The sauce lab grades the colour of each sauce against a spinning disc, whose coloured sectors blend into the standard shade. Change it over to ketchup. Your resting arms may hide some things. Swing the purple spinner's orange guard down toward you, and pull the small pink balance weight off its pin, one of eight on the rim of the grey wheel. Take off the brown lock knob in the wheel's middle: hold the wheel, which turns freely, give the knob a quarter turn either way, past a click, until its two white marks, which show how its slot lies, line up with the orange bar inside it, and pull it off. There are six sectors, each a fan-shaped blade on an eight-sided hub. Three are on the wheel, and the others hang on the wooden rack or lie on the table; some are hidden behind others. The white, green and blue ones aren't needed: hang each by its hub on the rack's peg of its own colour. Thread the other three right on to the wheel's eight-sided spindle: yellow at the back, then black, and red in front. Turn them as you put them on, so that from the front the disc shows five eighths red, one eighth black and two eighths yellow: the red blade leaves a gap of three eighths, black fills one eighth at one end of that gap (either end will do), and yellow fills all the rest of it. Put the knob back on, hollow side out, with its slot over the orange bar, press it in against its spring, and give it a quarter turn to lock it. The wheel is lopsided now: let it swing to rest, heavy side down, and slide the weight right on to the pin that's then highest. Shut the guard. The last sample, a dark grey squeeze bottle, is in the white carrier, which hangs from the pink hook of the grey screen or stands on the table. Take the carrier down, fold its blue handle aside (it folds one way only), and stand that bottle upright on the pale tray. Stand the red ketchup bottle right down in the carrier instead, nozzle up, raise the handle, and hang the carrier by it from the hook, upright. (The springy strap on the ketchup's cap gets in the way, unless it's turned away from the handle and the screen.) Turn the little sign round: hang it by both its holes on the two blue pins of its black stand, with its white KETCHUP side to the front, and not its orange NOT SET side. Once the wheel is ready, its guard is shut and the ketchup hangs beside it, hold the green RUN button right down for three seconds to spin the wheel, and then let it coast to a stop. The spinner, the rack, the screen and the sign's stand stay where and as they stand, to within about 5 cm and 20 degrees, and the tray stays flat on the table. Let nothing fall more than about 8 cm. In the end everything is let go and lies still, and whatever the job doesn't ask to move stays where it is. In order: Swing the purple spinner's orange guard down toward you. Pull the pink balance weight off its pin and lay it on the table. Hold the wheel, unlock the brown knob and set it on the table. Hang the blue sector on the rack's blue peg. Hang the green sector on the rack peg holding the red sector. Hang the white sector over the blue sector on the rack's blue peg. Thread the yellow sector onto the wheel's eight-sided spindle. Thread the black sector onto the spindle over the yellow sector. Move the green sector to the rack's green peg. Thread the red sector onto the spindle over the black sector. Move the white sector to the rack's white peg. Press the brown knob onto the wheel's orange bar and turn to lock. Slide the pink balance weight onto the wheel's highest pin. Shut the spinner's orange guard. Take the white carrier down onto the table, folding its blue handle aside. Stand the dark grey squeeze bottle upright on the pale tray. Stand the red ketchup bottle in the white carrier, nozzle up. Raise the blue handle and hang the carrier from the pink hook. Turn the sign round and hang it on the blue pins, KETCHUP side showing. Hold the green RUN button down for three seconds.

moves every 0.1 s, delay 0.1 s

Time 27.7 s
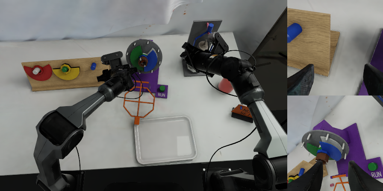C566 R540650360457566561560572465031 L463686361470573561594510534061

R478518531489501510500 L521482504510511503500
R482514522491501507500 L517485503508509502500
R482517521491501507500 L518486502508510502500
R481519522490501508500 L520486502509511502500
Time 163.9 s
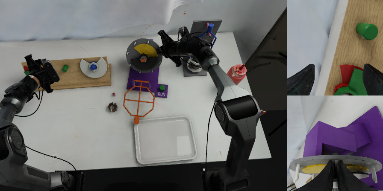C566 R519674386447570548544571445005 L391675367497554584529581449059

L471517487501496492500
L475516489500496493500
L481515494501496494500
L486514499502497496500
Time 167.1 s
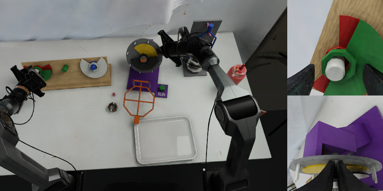C566 R519674386447570548544571445005 L372688369493543590542583464060

L502501504
L502501503
L502500502
L502500501
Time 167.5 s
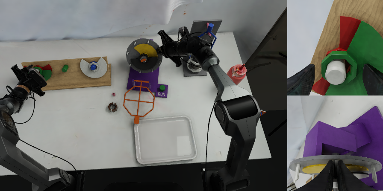C566 R519674386447570548544571445005 L372688369493543590542583464060

L502500501
L502500501
L502500501
L501501500499500501471
L500501500499499501471
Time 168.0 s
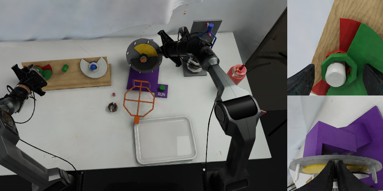C566 R519674386447570548544571445005 L372688370493543590542583463049

L500500500499499500482
L500501499499499500489
L500501499499499500489
L500501499500500500489
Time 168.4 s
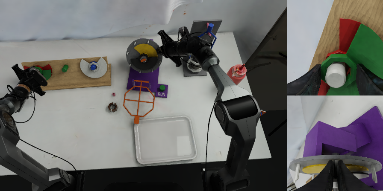C566 R519674386447570548544571445005 L372688370493543590542583463042

hold
hold
hold
hold
L500496491
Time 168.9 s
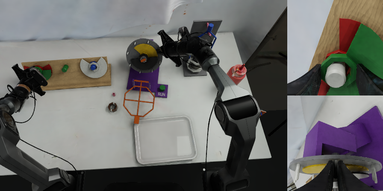C566 R519674386447570548544571445005 L372688370492543590541583463042

L499491483
L500488477
L501487475
L504483469
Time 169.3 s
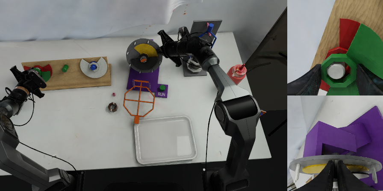C566 R519674386447570548544571445005 L373685365493543590542583463042

L506480465
L520479480
L532482496501500501490
L541486508
